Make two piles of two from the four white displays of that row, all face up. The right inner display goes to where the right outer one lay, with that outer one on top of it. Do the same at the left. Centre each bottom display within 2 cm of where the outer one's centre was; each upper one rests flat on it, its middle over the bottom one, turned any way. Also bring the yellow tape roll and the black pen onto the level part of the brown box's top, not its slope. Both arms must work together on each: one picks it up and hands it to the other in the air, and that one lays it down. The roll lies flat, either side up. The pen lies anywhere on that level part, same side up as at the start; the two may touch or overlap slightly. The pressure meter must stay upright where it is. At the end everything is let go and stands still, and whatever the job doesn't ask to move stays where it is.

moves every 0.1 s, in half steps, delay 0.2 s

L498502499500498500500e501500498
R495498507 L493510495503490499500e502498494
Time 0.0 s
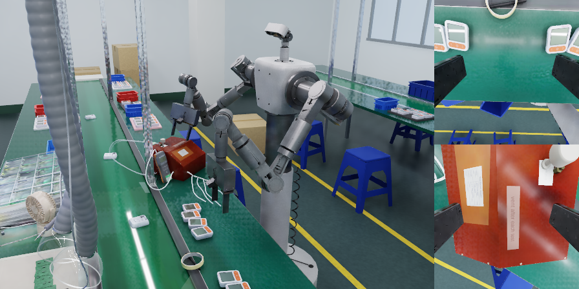C520 R447685787477597488415486551094e485672834 L500683579499600499464500593094e550661584

R495498507 L485520495505480498500e503496491
R497498503 L477530494508472496500e505494485
L473540493510464495500e507492481
L472548490511456493500e507492479
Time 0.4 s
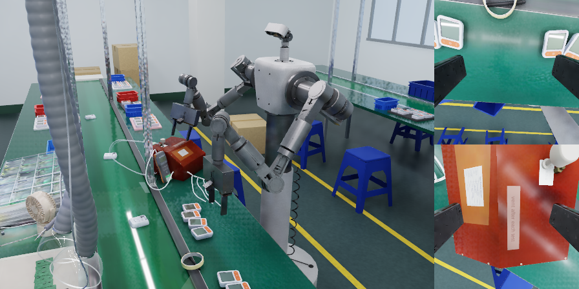C520 R447685787477597488415486551094e485672834 L497686580500600503455497589094e550661583

L470554489513450492500e509490475
L470560487514446490500e507488473
L474564482515440488500e510486472
L477566481515436486500e510486472
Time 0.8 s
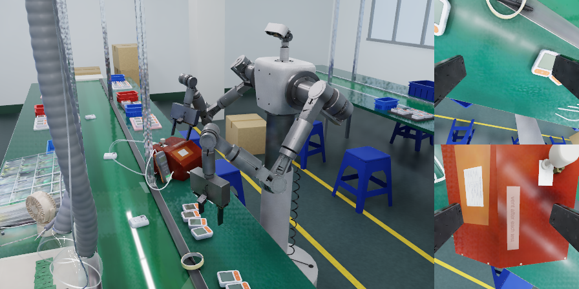C520 R447685787477597488415486551094e485672834 L490697579503599513427493568094e552659579

L482564479515434486500e509486474
L485562476515434486500e511488474
L488560474514438486500e511488476
L490554473511442487500e510488478
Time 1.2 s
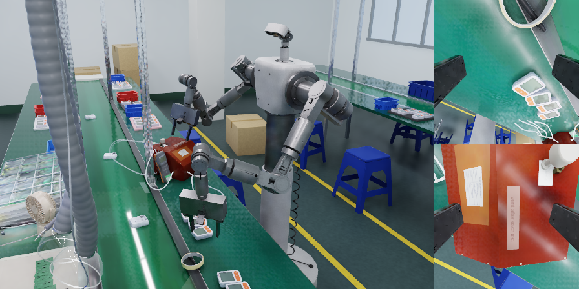C520 R447685787477597488415486551094e485672834 L485712575504596526403497526094e554657573

L495544473508448488500e509490480
L498536476508456490500e508492484
L498526480505468493500e506494489
L500514487502482494500e502496494
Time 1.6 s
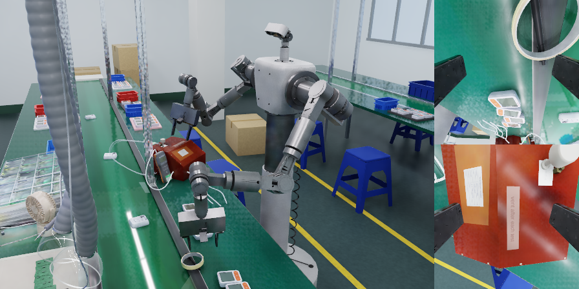C520 R447685787477597488415486551094e485672834 L484723570501594535401507484094e556654569

L500504494501494498500e501498498
L499500496
L501500496
hold
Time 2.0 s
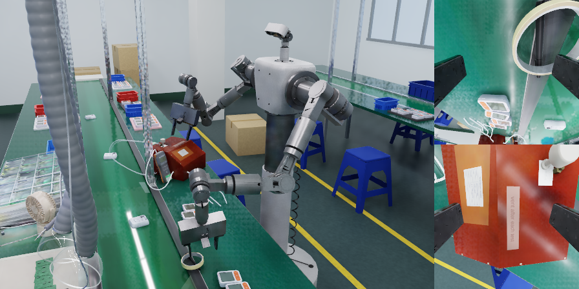C520 R447685787477597488415486551094e485672834 L483726568500593537404510473094e556654568

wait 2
R506494500500496500460 L499502496500500500460
R512488502500494500460 L500504494500500500460
R512486502500494500460 L500504494499500502460
R510486501500494500477e486484521 L499504496499500502473
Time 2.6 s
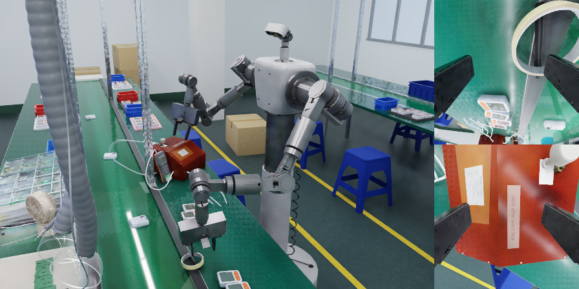C520 R447685787477597488415486550067e485671834 L483726568499593537404510473067e556654567

R510488501500494500491e484480528 L499504496500500500487
R508488503500494500500 L497504497
R504492501
R504494501500498500500 L501504498
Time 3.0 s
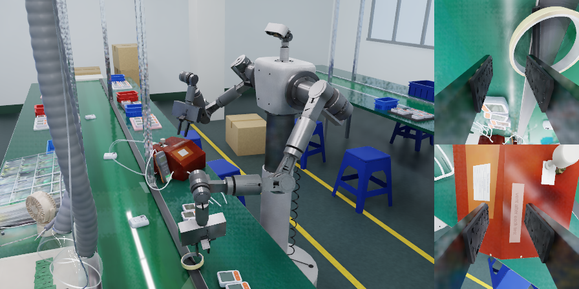C520 R450682787478597487412486546037e482669837 L483727567499593537404510473034e556653567

R506494500500496500500e489484524 L501508498
R506494500e487480530 L500510500
R503494503502496501500 L500508500
R504494501 L500508500
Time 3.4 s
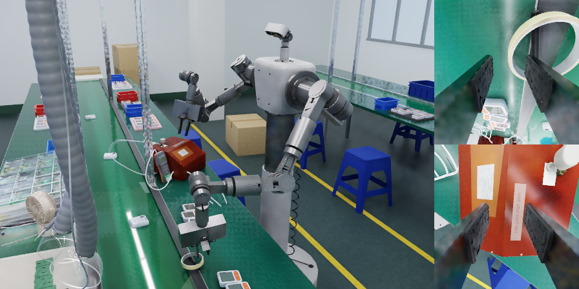C520 R451681787479597486411487544036e481667839 L483728566499593537404509472033e556653567

R504494501 L501508498
R504494501500498500500e491482525 L501506498
R504496499e491478531 L500506500
R501496503 L500506500
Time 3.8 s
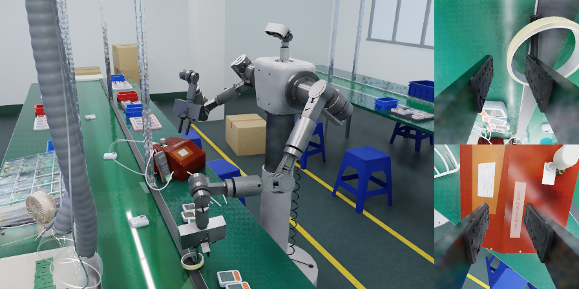C520 R452679787479597486410486542036e479665841 L483729565498593536404509472033e556653567

R502496501500498500500 L500504500
R502496501 L500504500
R504496501500498500500e495484521 L500504500
R504496501e493480527 L500504500
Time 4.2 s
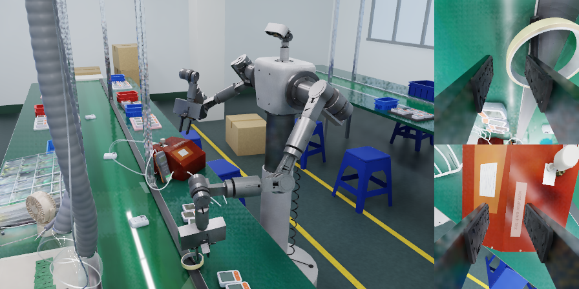C520 R452679788479597486410486541036e478662844 L483730565498593536404509472033e556653567

R501496503499498502500 L501506498
R502498501 L501506498
R503498499500498500500 L500504500
R503496499e493486514 L500504500
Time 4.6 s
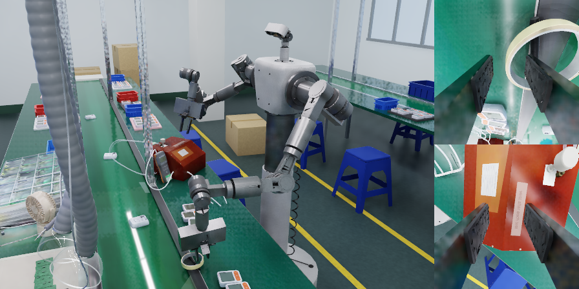C520 R453678788478597486410486540036e476659848 L483731565498593536404509472033e556653568

R502496501e491482518 L500504500
R501498503
hold
hold
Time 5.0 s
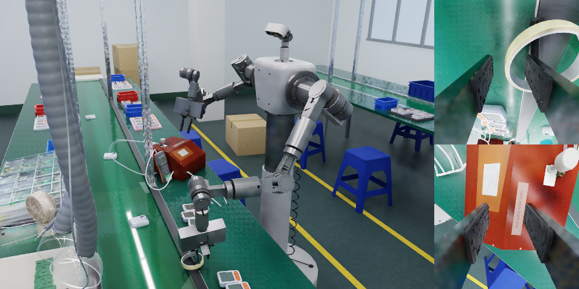C520 R454677788479597485409486539036e476658849 L483732565498593536404509472033e556653568

hold
hold
L500500500499500502467
L500500500499500502467
L500502500500500500486
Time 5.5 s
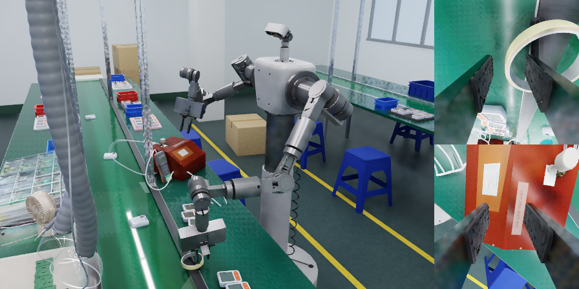C520 R454677788479597485409486539036e476657850 L483732565498593536404509472023e556653568

L500500500500500500494
L500500500500500500494
L501500498500500500494
L500486500
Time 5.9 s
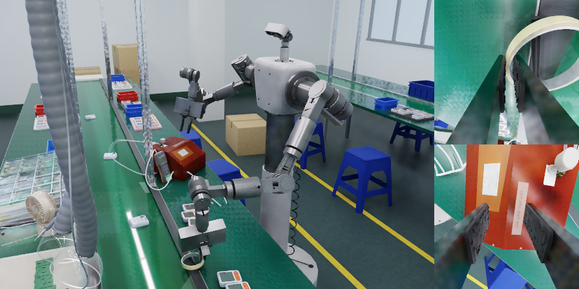C520 R454677788479597485409486540036e476657850 L483732566498593536404509473007e556654568

L500472500
L501444515
L502420530
L502448520
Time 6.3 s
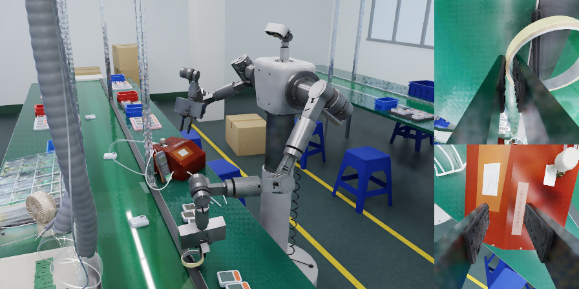C520 R454677788479597485409486540036e476657850 L483728567498593537404509473007e556654568

L501488504
hold
hold
hold
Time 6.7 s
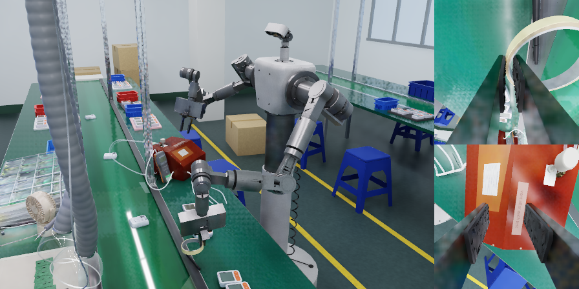C520 R454677788479597485409486540036e476657850 L483719570498593537404508473007e557654568

hold
L494498523e495504509
L478492586503508499494e479512531
L465482666505518498494e457518561
L460466740505526498494e440522591
L472444791504532499494e430520615
L496420819506534502494e429514636
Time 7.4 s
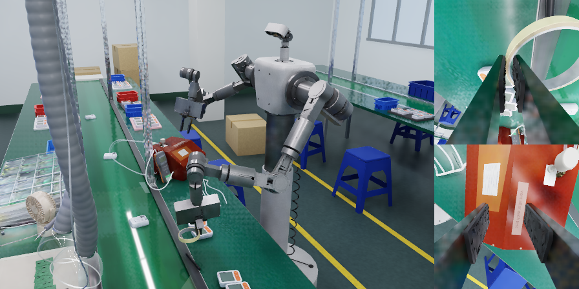C520 R454677788479597485409486539036e476657850 L478716594502593538403510480007e551657577

L525400821506536506494e434506646
L553386801507536511494e442496647
L573382763507532511494e453488640
L580390711507526511494e463482623
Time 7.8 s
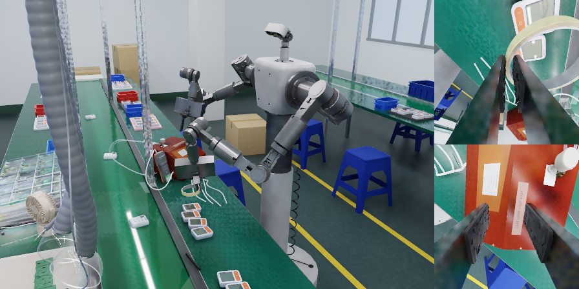C520 R454677788479597485409486539036e476657850 L479698659509591540400508504007e538659603

L570412650507520511494e478482592
L546446586504512508494e488488557
L518480532501506503494e496496522
L504496506
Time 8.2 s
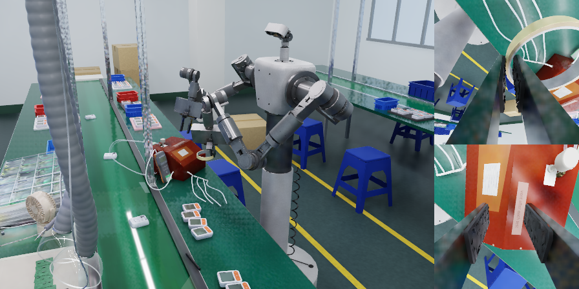C520 R454677788479597485409486539036e476657850 L494677699509590542402500521007e531656626

hold
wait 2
R499500478498496499500e494502487
R501498424490494499500e481506451
R509494355482492496500e468510404
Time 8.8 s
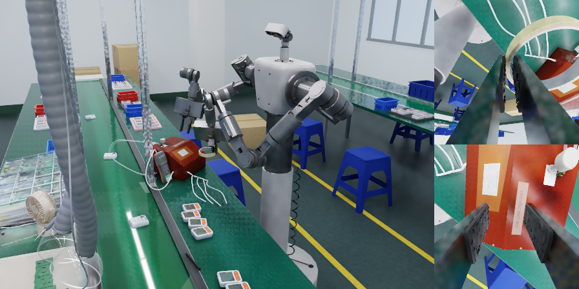C520 R454677787479597485409486539036e475658847 L496676701509590543403499523007e530655629

R524486301477488494500e461506363
R542476267474484495500e464498339
R564468258476480496500e472486327
R583462271480480497500e482476328
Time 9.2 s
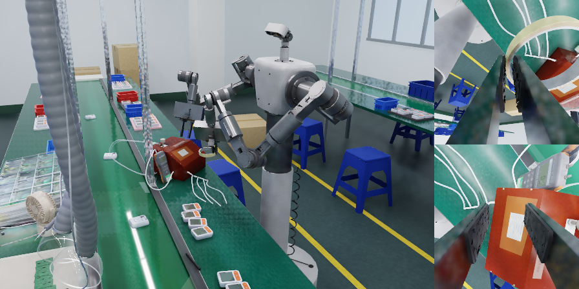C520 R457676755484594471406494534036e469658828 L496676701510590542403499523007e530655629

R590462305484482498500e494470347
R580470352487486500500e503472382
R552480412494492500500e504480427
R522492467e502490471
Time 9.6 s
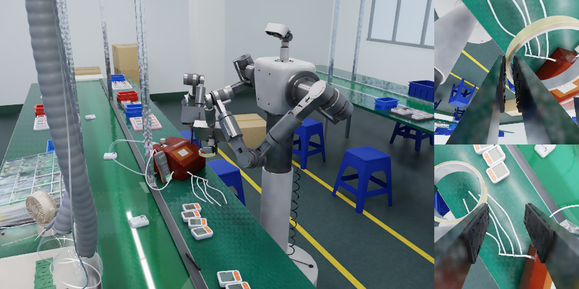C520 R474668711491589456403501523036e466654796 L496676701510590543403499523007e530655629

R505498493
hold
hold
hold
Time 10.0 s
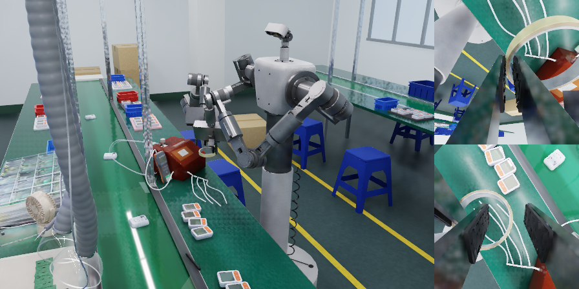C520 R479667703492589454402501520036e467653789 L496676701510590543403499523007e530655629

R496520501e511518506
R490556503502500501500e534548518
R492566506e539554520
R497538503e522528510
R499510502
hold
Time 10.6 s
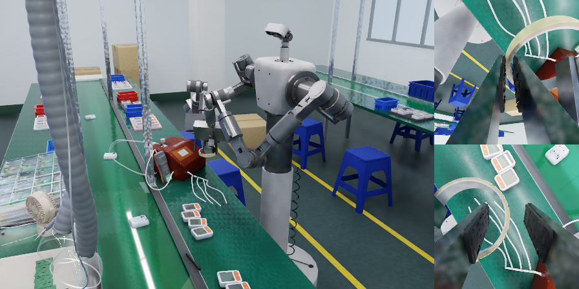C520 R477676704491589455402501521036e472659791 L496676701510590543403499523007e530655629

hold
hold
R500500500502500501463
R500500500502500501463
R501500498500500500482
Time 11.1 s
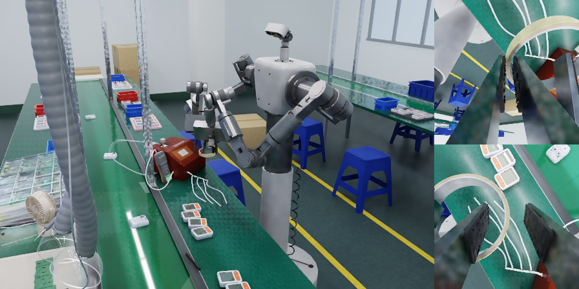C520 R477676704491589455402501521027e472660792 L496676701510590542403499523007e530655629

R500500500500500500493
R500500500500498500493
R500500500500500500493
hold
hold
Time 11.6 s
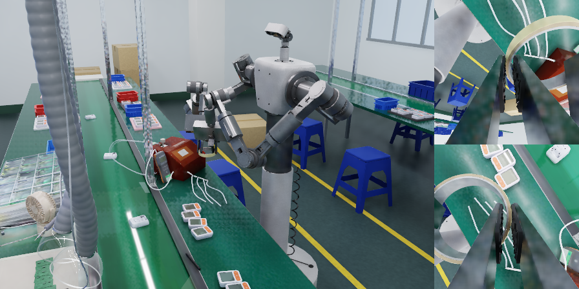C520 R478676704492589455402501521007e472660791 L496676701509590543402500522007e530655629

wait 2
L500498500500500500524
L500498500500500500524
L494456481500498500512e474462465
L491414461e455432448
L489440471
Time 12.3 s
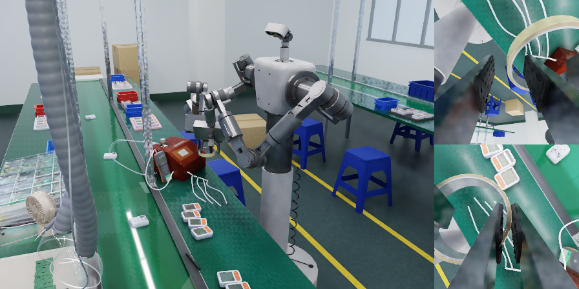C520 R477676704491589455402501520007e472660791 L496675700510590542403500524030e529654628

L494484492
hold
hold
hold
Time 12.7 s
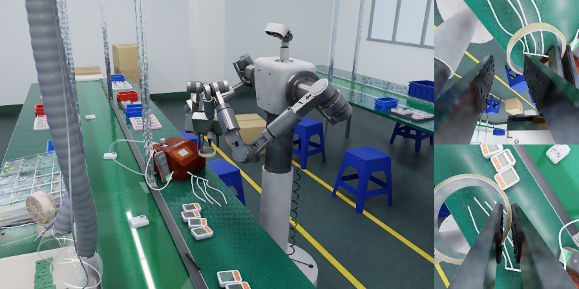C520 R477676704491589455402501520007e472661792 L495665696509590542403499523030e524647622

R495502507e501504509
R484510528496506492493e508520539
R468520561491512484493e520540581
R453528598486518480493e537554619
R443534632486526480493e554558653
R435538666487532483493e570548675
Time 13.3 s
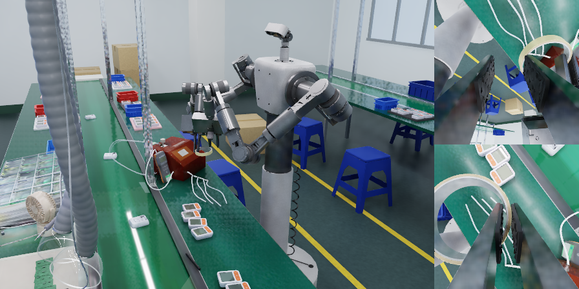C520 R472679713495587452404509527007e476665804 L495665696509590542403499523030e524647622

R435534697489534490493e586532694
R441526721494534498493e601510701
R450510733501532504493e604480698
R462490728506526508493e600454686
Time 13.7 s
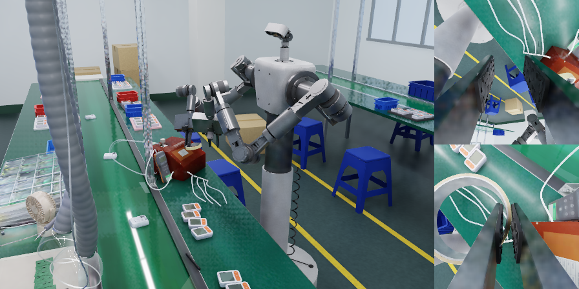C520 R458685748491583445414521546007e490673839 L495665696509590542403499523030e524647622

R474470711510520514493e592432666
R485458681516514516493e579422638
R492454643516510516493e559420608
R494458600512506513493e543434577
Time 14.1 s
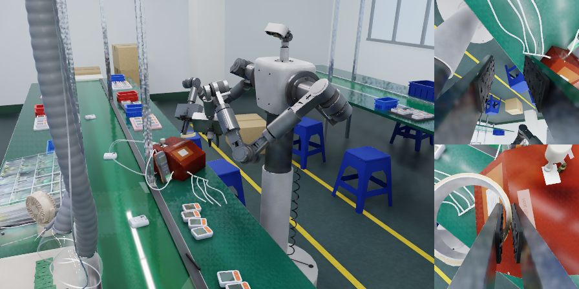C520 R451681793475584451421512561007e509664875 L495665696509590542403499523030e524647622

R499474557508502507493e523458544
R501490522e507484515
R501498504
hold
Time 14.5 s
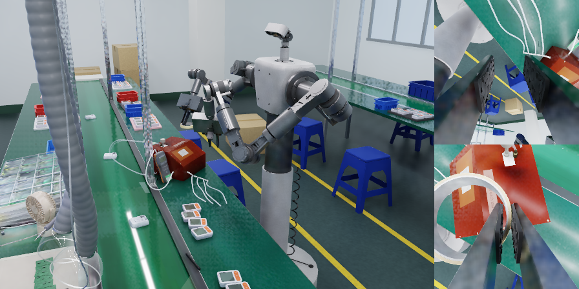C520 R449674811467585459423501564007e518653890 L495665696509590542403499523030e524647622

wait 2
R487508500e496508492
R451528502497500501493e491524478
R415558506e488540462
R406580509e483548452
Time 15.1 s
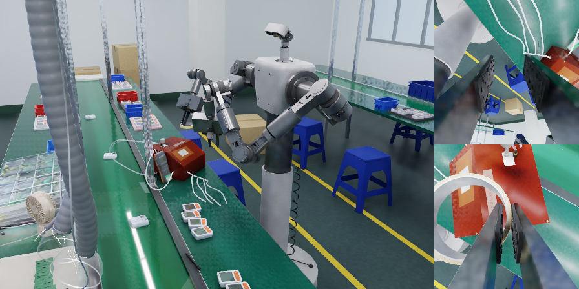C520 R447675812467585458423501563007e517654889 L495665696509590542403499523030e524647622

R421586508501498498493e483544452
R452564504e489528466
R481526500e495512485
R496504499
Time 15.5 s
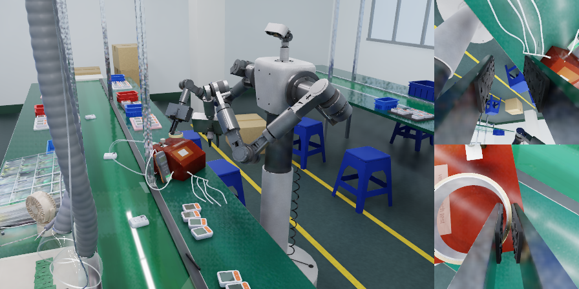C520 R430691814467585458422501563007e515662881 L495665696509590542403499523030e524647622

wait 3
R500502500
R500504500
R500504500
R500506500
R500506500
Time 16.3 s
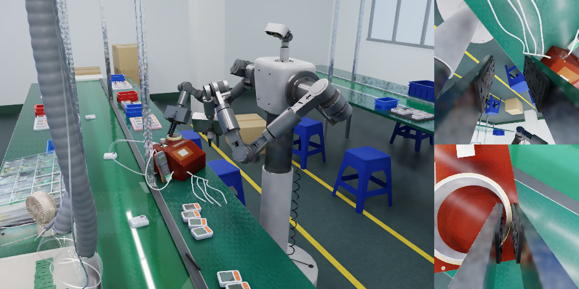C520 R429693813467584457422502563007e515664879 L495665696509590542403499523030e524647622

R500506500
R500506500
R500506500
R500504500
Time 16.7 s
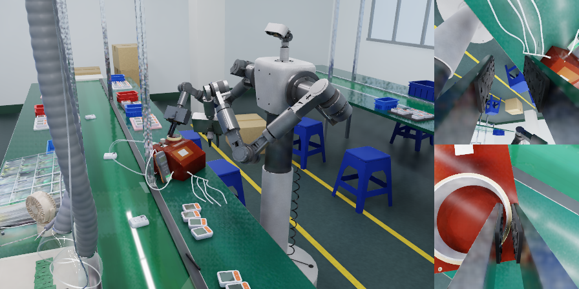C520 R429694813467584457422501563007e515664879 L495665696509590542403499523030e524647622

R500504500
R500506500
R500506500
R500506500
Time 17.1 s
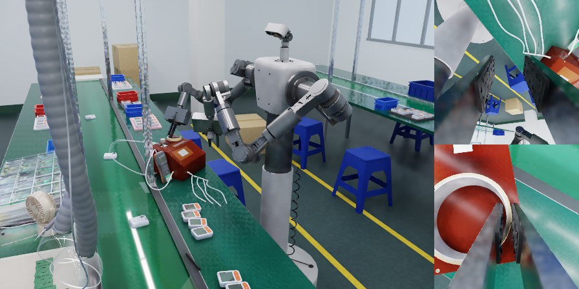C520 R429694813467584457422501563007e515664879 L495665696509590542403499523030e524647622

R500506500
R500506500
R500500500
hold
